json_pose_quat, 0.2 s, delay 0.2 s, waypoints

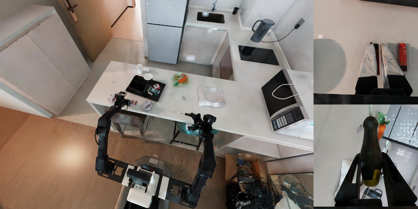R 529 -230 146, 71 53 -46, 29 37 88, 28. L 587 373 32, 79 4 -62, 5 -100 0, 9. Camera 26 -81 1023, 51 14 -85, 28 -96 0
{"right": {"position": [0.529, -0.230, 0.146], "rotation": [0.261, 0.336, 0.787, 0.447], "gripper": 0.028}, "left": {"position": [0.587, 0.373, 0.032], "rotation": [0.013, -0.899, -0.022, -0.437], "gripper": 0.009}}

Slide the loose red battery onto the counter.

{"right": {"position": [0.528, -0.231, 0.146], "rotation": [0.257, 0.341, 0.788, 0.444], "gripper": 0.000}, "left": {"position": [0.591, 0.363, 0.029], "rotation": [0.012, -0.895, -0.021, -0.445], "gripper": 0.004}}
